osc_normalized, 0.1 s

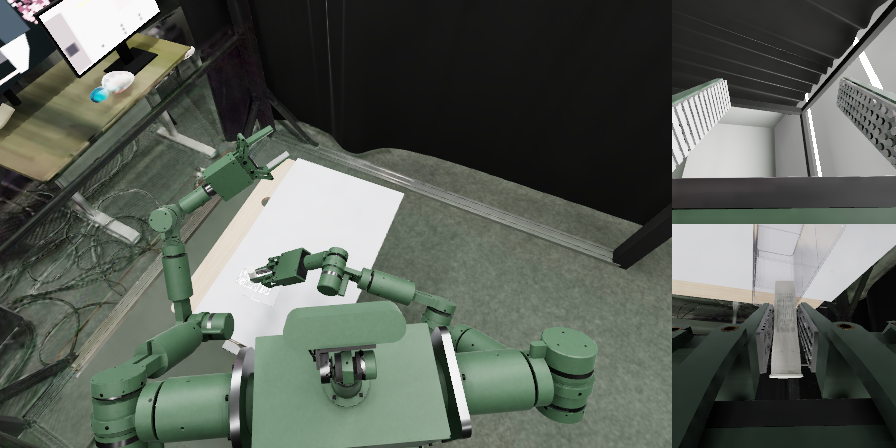R 420 243 153, 19 75 -64, -97 24 0, 21. L 625 116 531, 43 -86 27, 13 36 92, 84. Camera -113 14 1265, 54 -3 -84, -8 -100 -2

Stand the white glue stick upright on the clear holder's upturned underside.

[-0.009, 0.003, -0.009, 0.000, 0.000, 0.000, 0.76, 0.000, 0.000, 0.000, 0.000, 0.000, 0.000, -1.00]
